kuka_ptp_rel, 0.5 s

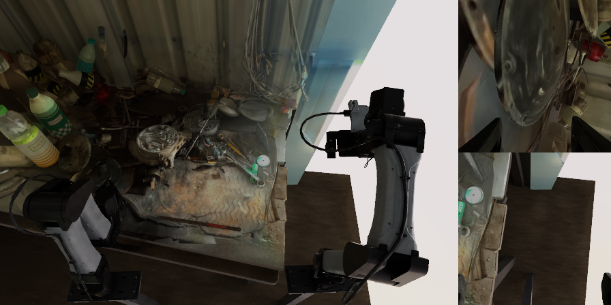R joints -14 77 99 -84 -7 -11, 274 -376 328, 48 0 -88, -2 -100 -1, 98. L joints -3 108 7 76 -22 -105, 326 373 39, 86 32 -39, 33 22 92, 50. Camera -149 -49 940, 56 -1 -83, -3 -100 -1

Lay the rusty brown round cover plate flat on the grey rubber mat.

L: PTP_REL {A1 0.48, A2 0.66, A3 -0.07, A4 0.75, A5 0.43, A6 0.25}
